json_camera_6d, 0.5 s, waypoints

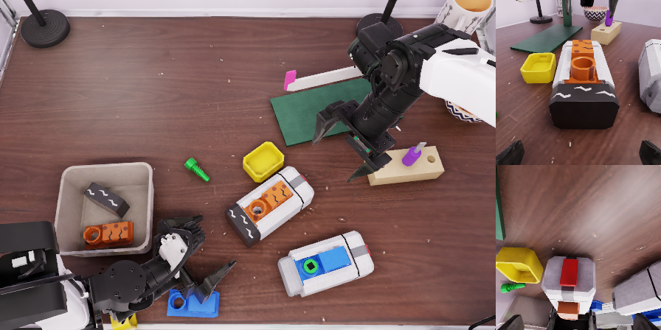R 154 -13 691, -41 59 70, 62 74 -27, 87. L -60 134 682, 77 -41 49, 60 72 -34, 94. Camera 723, 0 -43 -90
{"right": {"position": [0.154, -0.013, 0.691], "rotation": [0.672, -0.321, 0.667, 0.619, 0.739, -0.267], "gripper": 0.087}, "left": {"position": [-0.060, 0.134, 0.682], "rotation": [0.214, -0.560, -0.800, 0.601, 0.721, -0.344], "gripper": 0.094}}

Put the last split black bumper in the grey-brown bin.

{"right": {"position": [0.119, -0.002, 0.702], "rotation": [0.663, -0.229, 0.713, 0.603, 0.728, -0.327], "gripper": 0.087}, "left": {"position": [-0.058, 0.135, 0.680], "rotation": [0.212, -0.556, -0.804, 0.596, 0.725, -0.344], "gripper": 0.094}}
